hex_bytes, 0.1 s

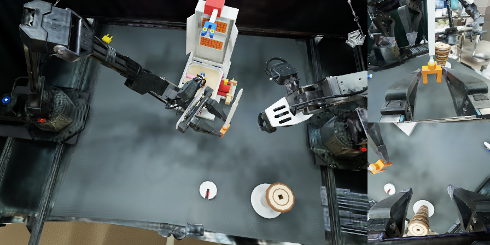R 240 628 255, -22 97 13, 90 16 40, 66. L 115 656 250, 82 0 -57, -57 -1 -82, 34. Camera 802, 1 93 38, 100 -1 0

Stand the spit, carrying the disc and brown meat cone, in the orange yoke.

7B87CF8377B17DF8CD0038027FC7FE800800800FFF
